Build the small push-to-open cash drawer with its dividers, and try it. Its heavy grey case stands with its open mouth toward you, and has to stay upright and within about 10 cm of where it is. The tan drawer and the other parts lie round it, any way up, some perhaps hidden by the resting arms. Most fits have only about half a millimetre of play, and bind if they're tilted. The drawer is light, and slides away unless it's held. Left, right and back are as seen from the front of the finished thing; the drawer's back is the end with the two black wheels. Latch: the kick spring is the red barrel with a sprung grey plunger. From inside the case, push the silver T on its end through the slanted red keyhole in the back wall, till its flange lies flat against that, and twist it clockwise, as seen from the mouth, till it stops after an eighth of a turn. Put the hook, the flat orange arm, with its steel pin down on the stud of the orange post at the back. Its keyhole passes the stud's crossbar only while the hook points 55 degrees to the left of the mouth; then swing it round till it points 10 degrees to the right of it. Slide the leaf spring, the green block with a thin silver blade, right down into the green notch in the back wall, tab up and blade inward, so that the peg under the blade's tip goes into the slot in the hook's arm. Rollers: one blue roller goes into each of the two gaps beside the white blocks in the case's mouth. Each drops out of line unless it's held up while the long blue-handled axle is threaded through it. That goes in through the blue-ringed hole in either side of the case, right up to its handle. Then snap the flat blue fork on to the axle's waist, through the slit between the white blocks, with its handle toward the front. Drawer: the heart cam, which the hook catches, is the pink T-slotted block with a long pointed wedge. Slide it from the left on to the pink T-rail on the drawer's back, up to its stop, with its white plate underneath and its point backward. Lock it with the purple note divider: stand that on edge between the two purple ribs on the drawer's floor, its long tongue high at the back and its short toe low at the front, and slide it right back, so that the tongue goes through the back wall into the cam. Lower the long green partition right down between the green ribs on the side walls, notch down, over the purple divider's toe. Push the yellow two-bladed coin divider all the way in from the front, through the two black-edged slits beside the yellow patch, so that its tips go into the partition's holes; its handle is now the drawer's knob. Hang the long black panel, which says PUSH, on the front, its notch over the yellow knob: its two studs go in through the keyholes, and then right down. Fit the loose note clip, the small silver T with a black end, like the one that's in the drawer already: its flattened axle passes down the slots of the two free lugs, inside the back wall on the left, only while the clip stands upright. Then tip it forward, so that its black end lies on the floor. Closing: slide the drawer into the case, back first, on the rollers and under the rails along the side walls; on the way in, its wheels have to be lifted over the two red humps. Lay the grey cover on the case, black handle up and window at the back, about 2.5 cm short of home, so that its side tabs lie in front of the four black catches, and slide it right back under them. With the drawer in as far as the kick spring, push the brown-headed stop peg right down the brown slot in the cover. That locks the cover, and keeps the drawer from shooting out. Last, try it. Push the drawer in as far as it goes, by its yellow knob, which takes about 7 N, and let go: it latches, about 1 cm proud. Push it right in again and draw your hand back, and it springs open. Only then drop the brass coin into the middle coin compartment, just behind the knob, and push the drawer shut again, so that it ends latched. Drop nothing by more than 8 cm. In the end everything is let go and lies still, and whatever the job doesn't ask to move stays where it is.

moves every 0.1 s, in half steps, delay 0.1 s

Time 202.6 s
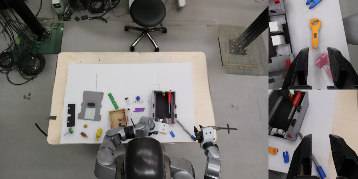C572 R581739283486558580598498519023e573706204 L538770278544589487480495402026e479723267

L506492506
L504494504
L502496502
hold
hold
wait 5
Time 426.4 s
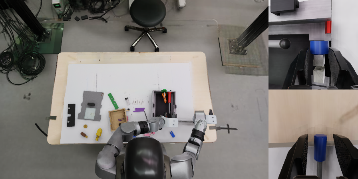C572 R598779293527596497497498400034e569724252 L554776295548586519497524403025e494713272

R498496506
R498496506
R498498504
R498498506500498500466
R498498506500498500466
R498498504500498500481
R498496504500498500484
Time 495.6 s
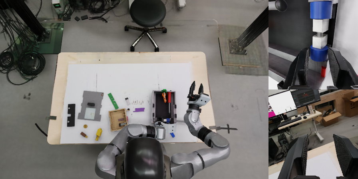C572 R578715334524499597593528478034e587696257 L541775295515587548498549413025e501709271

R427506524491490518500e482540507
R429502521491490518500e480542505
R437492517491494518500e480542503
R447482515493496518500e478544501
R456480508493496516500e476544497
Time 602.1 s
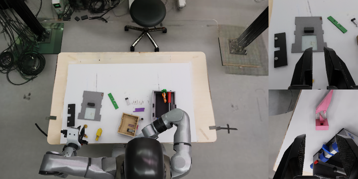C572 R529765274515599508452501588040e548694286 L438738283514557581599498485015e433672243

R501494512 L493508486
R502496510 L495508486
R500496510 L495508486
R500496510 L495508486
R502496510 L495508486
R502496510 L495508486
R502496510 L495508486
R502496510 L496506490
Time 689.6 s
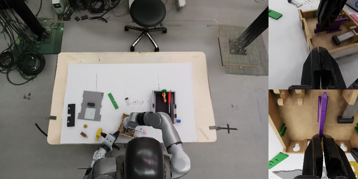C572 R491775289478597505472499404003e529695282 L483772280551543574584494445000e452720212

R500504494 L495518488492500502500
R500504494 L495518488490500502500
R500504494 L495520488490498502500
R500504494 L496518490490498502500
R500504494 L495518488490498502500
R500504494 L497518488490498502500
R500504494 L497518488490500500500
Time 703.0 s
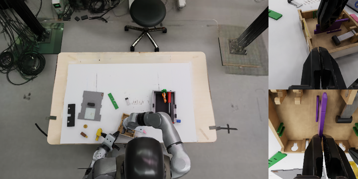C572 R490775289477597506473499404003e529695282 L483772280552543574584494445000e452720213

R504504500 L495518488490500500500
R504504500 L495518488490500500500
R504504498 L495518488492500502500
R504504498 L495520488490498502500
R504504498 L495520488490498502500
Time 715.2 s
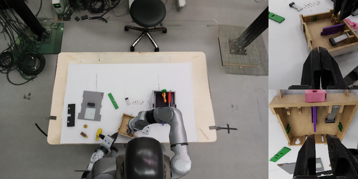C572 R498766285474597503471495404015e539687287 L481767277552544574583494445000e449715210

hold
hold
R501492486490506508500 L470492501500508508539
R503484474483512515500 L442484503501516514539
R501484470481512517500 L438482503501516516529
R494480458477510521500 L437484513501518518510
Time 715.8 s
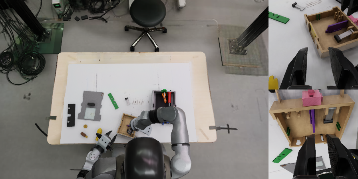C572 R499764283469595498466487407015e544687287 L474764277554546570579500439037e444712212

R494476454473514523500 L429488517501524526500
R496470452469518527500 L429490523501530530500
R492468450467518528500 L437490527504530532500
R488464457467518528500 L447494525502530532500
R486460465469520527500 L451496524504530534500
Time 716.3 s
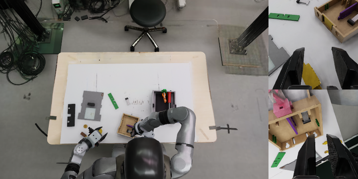C572 R499760275454587485458464417015e554687286 L463763281558556559564513425038e437707218

R485456473469522525500 L457498524504532534500
R483454473467522526500 L461498526502532534500
R483452477467522526500 L463498526502532534500
R483452477467522526500 L467500522502530534500
R485450485469524525500 L471502521502530534500
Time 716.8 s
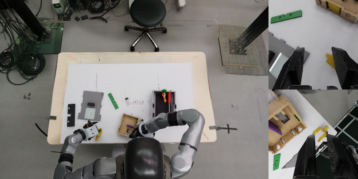C572 R498751271436573477453438437015e563688283 L456762286557569546539527412038e433704227

R488450491469524525500 L473500523502532536500
R492450498469526525500 L477500525502532536500
R492450502467524526500 L477502525502532536500
R494450506467526524500 L481502525502530536500
R494448506467524524500 L483504525502530536500
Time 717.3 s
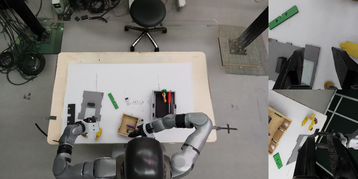C572 R497742271419555477455419462015e570688279 L454763290549581533507534406038e432703235

R500450510469526522500 L487504525502530536500
R503452512469526523500 L491502528504530536500
R509456520467526522500 L495502528504530536500
R511458523467526522500 L497502528504530536500
R516460531469528522500 L501502530504530536500
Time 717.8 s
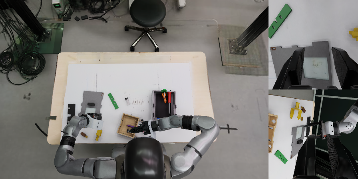C572 R498733276408537486464407491015e576687275 L454764295536591523475533409038e433704242

R516462533469530522500 L503502530504530536500
R520464533469528522500 L510502532504530536500
R524466537467530520500 L512504531504532536500
R528474537471528517500 L514502531506528534500
R526478533475524517500 L509500528505524530500
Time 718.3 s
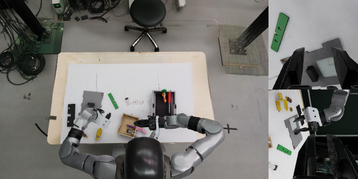C572 R503726284403523501478404519015e580685271 L459766300518597517445524420038e435706250

R523484527479520513500 L509498526505518524500
R515490515484512509500 L501494522505510516500
R511494512488510507500 L501492522505508514500
R510496510488508507500 L503492522507506512500
R513494511488510507500 L505490526507508512500
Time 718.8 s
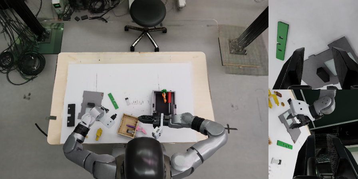C572 R507723289402516511488406532015e582685268 L462768301508599515432516428038e438709255

R513494511490508506500 L503490524506506510500
R510496510490508506500 L503490524506506510500
R508498508490508504500 L501492522506504510500
R508496508490508504500 L501490522506504510500
R508496508492508504500 L501490524506502508500
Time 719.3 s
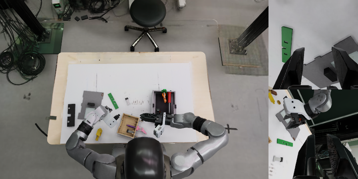C572 R510722291402514516493408538015e583685268 L465769303503599515426512434038e440710257

R506498504494504504500 L497488522506500506500
L495488520506498504500
L491486518506498504500
L493486518506498502500
L495486518506498502500
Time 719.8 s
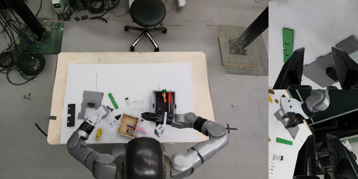C572 R511722292402513518495408540015e583685267 L465769303501599515425511435038e441710258

L495486520506498502500
L493486520506496502500
L493486518506498502500
L493486518506496502500
L495486518506498502500
L495486518506498502500
L495486518506498500500
L495486518506498500500
R517498515490510504500 L517492527507508512500
R535496530479522511500 L540496538507520524500
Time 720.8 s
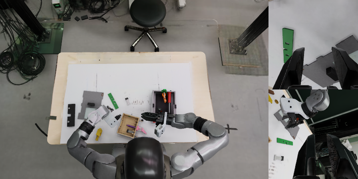C572 R511722292402512518496409541015e583685267 L466769303501599515424510436038e442711259

R548498540475528511500 L558502539507524530500
R550500540477528511500 L556504535507522530500
R544500532482524509500 L550504532507518526500
R552502536479526511500 L521498527507508518500
R560502539477530511500 L499494520507500512500
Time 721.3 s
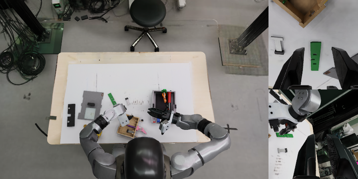C572 R520722299407508535514419556015e585685264 L481772307488598518412498453038e453714268

R570508541473534511500 L491490518506496506500
R574512537473534511500 L497486520506498502500
R576516532473534511500 L499486520506498500500e499484512
R580516532473534511500 L499486518506498500500e497482514
R583518528473534511500 L501488516
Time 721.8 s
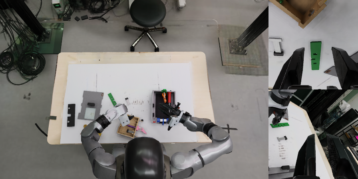C572 R533724306416509553535433566015e587686261 L480772308485597519412495453038e454714269

R585520524473536511500 L503488516
R589522516473536511500 L501486518506498500500
R591524512472536509500 L501484520506498500500
R590526506472536509500 L501484520506498500500
R592526502472536507500 L501484520506498500500
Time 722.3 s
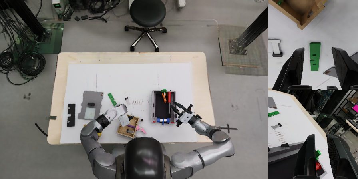C572 R550729309431515570557453567015e588687258 L480772307485597518412495453038e453713269

R592526492472536507500 L501484520506498500500
R593528486472536507500 L501484520506498500500
R563518487482526503500 L499490514
R559518483482524503500 L499492512
R567522475478526503500 L501490512e496486510
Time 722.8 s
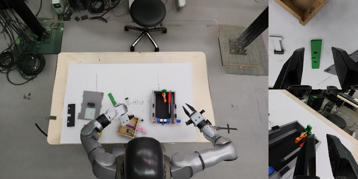C572 R567734308448525582576470558015e590686253 L480771308484597519412495453038e453713270

R580526462470534505500 L501490512e496484510
R578524454470536507500 L501492512
R569524445468536506500 L500494508
R565524439468536506500 L499492512
R549518432468534506500 L499490512
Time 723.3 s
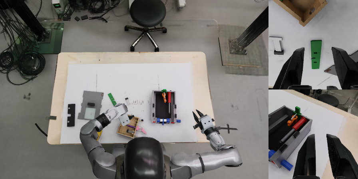C572 R581737300466538586589484542015e591682249 L480771308484597519412495453038e453711271

R533516430468530506500 L501490512
R517514441474520503500 L501490512
R500514450478514503500 L499490512
R490512456482510501500 L499490512
R488510459484508501500 L499490512
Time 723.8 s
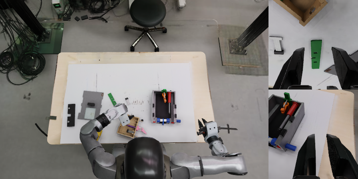C572 R586738290481550584597493525015e591675243 L480771308484597519412495453038e453711271

R488510465486504501500 L499490512
R490508468488504501500 L501490512
R495508470488504501500 L501490512
R495508472488502501500 L500492510e498486508
R497510472488502499500 L500492510e498486508
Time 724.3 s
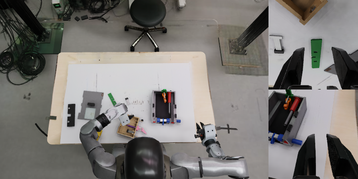C572 R583738286484555582598497521015e590672240 L480771309484597520412495452038e453711271

R495510472490502498500 L500496506
R495508474490502498500 L500498504
R499508476492502498500 L498496508
R501508480492500498500 L498494508
R501508484494498498500 L498494508
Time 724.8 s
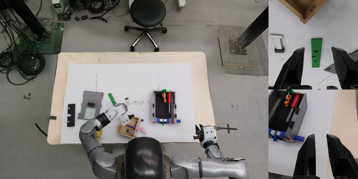C572 R582739284486557581598498518015e590671239 L480771309485597520412496452038e453710272

R501506486 L498494508
R503506486 L498494508
R503506486 L498494508
R503506486 L498494508
R503506486 L498494508
R503506486 L500494508
R503506486 L500496508
R503506486 L500496506
R503506486 L500498504
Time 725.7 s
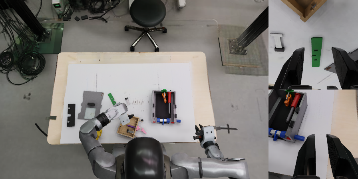C572 R582739284486558581598498518015e590671239 L479771309484597520412496452038e453710272

R503506486 L500498504
R503506486 L500498504
R503506486 L500498504
R503506486 L500498504
R503506486 L500498504
R503506486 L500498504
R503506486
R503506486
R503506486
R503506486
R503506486 L498516504502498500500
R503506486 L494530510
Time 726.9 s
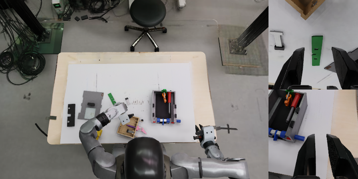C572 R582739284486558581598498518015e590671239 L480771310485597521413497452038e453710272

R503506486 L492528508
R503506486 L486530503
R503506486 L490528502
R503506486 L492528502
R503506486 L490522500
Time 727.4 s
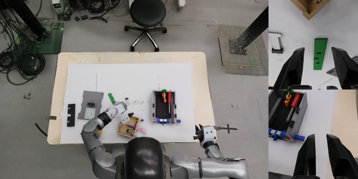C572 R582739284486558581598498518015e590671239 L479776313485597522413498451038e456711272

R503506486 L492518498
R503506486 L492518498
R503506486 L494516498500500502500
R503506486 L492516498
R503506488 L494518498
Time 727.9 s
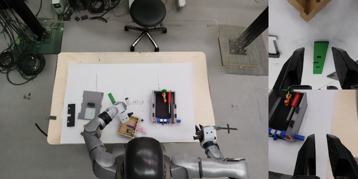C572 R582739284486558580598498518015e590671239 L478778314485596522413498450038e457712273

R503506488 L494516496
R504506490 L494512494
R504506490 L494508494
R504504490 L496508494
R502504490 L496506492
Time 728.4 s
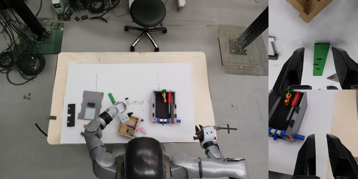C572 R582739284486558580598498518015e590671239 L478780314485596522413498450038e458712273

R504504490 L496506492
R504504490 L496506494
R504504490 L494506494
R504504492 L494506494
R504504492 L496504494
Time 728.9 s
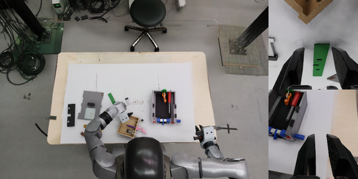C572 R582739283486558580598498518015e590671239 L478780314485596522413498450038e458712273

R504504492 L496504494
R504504492 L496504494
R504504492 L496504494
R504504492 L496504494
R502504492 L496504494
R502504492 L498504496
R502504492 L498504496
R502504492 L498504496
R502502492 L498504496
R502502494 L498504496
R502502494 L498504496
R502504494 L498504496
R502504494 L498504496
R502502494 L498504496
R500502494 L498504496
R500504494 L496504496
R502504494 L494506494
R502502494 L494506494
R500502494 L494506494
R500502494 L494506494
R502504494 L494506494
R502504494 L494506494
R502504494 L494506494
R500502494 L494506494
R500502494 L494506494
R500502494 L494506494
R502502494 L494506494
R502504494 L494506494
R502504494 L494506494
R502502494 L494506494
R500502494 L494506494
R500502494 L494506494498498500461
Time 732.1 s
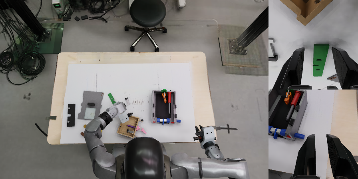C572 R582739283486559580598498518015e590671239 L478780314485596523413498451038e458712273

R502504494 L494506494498498500461
R502504494 L498506494498498500475
R502502494 L500506494498500498479
R500502494 L500506494498500498479
R500502494 L500506494498500498479
R502504494 L498506494
R502504494 L498506494
R502504494 L500506494
R500502494 L500506494
R500502494 L500506494
R500504494 L500506494
R502504494 L498506494
R502502494 L500506494
R500502494 L500506494
R500502494 L500506494
R502502494 L498506494
R502502494 L498506494
R502504494 L500506494
R472506493500484500510 L500488496
R440508493504470500510 L500470498
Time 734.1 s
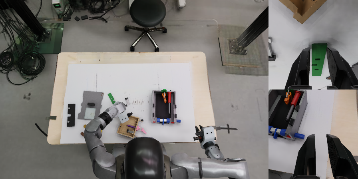C572 R582739283486559580598498519017e590671239 L477780314484596522413497450021e457712273

R446506493504472500505 L504470498
R441504489504468498500 L514460507500486492490
R433504487504464498500 L519448513497474486490
R417504484506456498500 L519444515495462482490
R415502484506454498500 L519448513493460478490
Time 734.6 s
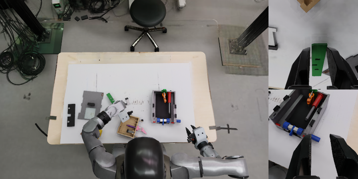C572 R569740282468556576591496541024e591673241 L478774313485597518418498443021e456711273

R419500480508452498500 L519456511491458478490
R425500478508452496500 L521460511491458476490
R431500473510452494500 L519464511489456479490
R435498473510454494500 L519464511489456479490
R437498471510454492500 L516466509489458479490e503480514
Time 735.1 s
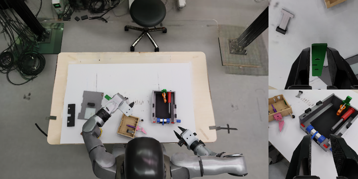C572 R554740278446553565572489569024e591675243 L481766314494600507439502420021e456709274

R440498469512454491500 L514466509489458479490e501478514
R446500469512454489500 L514470505485458479490
R451502470514456489500 L516476501485458479490
R455502470513456487500 L518474503485460479490
R457504470513456487500 L518470507487460479490
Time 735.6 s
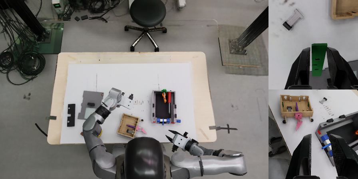C572 R543740273431553550545477586024e591675244 L483762314507600496467498406021e457707276

R461504472515456485500 L518472505485460479490e503480512
R465508474515458485500 L516472505485458479490e499478512
R467508476517458485500 L516478501481460479490
R469510477517458485500 L518482497481460479490
R471510481519460483500 L518478501481460477490
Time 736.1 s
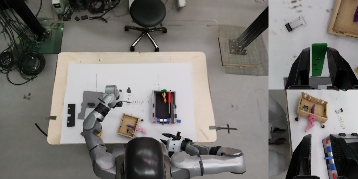C572 R536742268425556534514463592024e591676246 L486758314522597488496488401021e457705278

R473512483519460483500 L520474501483462477490
R475514487519462481500 L520478499481462477490
R475516489521462481500 L522478497481462477490e496484506
R478516493523464481500 L522480495479462477490e496484506
R478516497523464481500 L524482493477464477490
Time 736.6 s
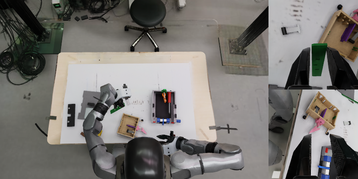C572 R531745266425563521483451585024e590677249 L490755313541590483521473406021e458704278

R480516503525464481500 L526482495477466477490
R478516507525466481500 L524480497477466477490
R479516511527468479500 L524480497477464477490
R479516515529468479500 L524480495477464477490
R479514521531468478500e491528526 L526480495477466475490
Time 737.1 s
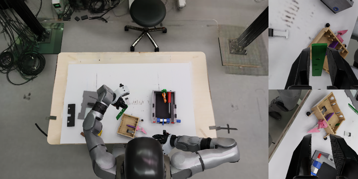C572 R528749267432571515455443568024e589681255 L494753310558579481539452421021e458704278

R479514527531470478500e489530527 L528478495477468475490
R474508533533472480500 L530480495477468473490e496500498
R472506539535472480500 L528482495475468475490e494502496
R470504541535474480500 L528484493475470473490
R468502546537474480500 L528488493475470473490
